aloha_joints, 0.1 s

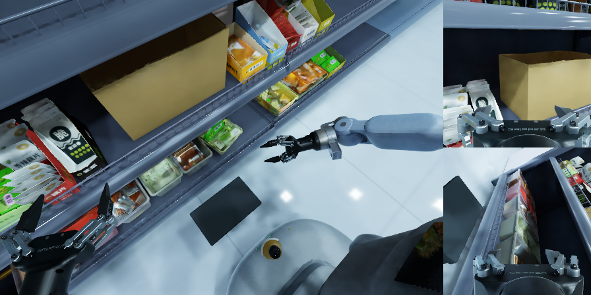R joints -58 41 -13 69 -53 43 26, 393 -189 -150, 49 82 -30, 45 6 89, 75. L joints 90 -50 -57 -124 -43 21 24, 467 275 196, 86 -46 -21, -47 -88 -1, 102. Camera 231 147 537, 37 -30 -88, -63 -78 0
[1.567, -0.864, -0.989, -2.162, -0.751, 0.371, 0.425, 0.99, -1.009, 0.712, -0.222, 1.200, -0.920, 0.750, 0.454, 0.72]

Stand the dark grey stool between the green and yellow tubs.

[1.568, -0.863, -0.988, -2.162, -0.752, 0.370, 0.423, 1.00, -0.961, 0.722, -0.305, 1.152, -1.032, 0.696, 0.521, 0.77]
